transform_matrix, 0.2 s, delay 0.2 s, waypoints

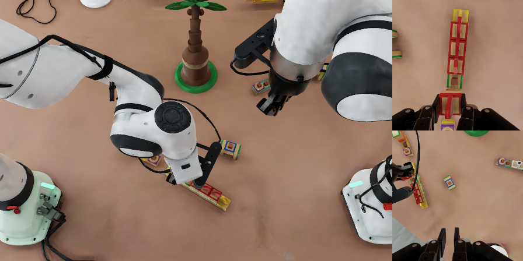R 96 -166 403, 0 -1 -100, 70 -72 1, 17. L 41 48 122, -2 -1 -100, -90 44 1, 31. Camera -236 -6 1048, 40 2 -92, 0 -100 -2
right matrix: 0.718 0.696 0.003 0.096 0.696 -0.718 -0.006 -0.166 -0.003 0.006 -1.000 0.403; gripper: 0.017
left matrix: -0.435 -0.900 -0.020 0.041 -0.900 0.435 -0.009 0.048 0.017 0.014 -1.000 0.122; gripper: 0.031

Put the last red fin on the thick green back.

right matrix: 0.714 0.700 0.003 0.096 0.700 -0.714 -0.004 -0.167 -0.001 0.005 -1.000 0.402
left matrix: -0.467 -0.884 -0.004 0.036 -0.884 0.467 -0.001 0.036 0.003 0.003 -1.000 0.120; gripper: 0.000
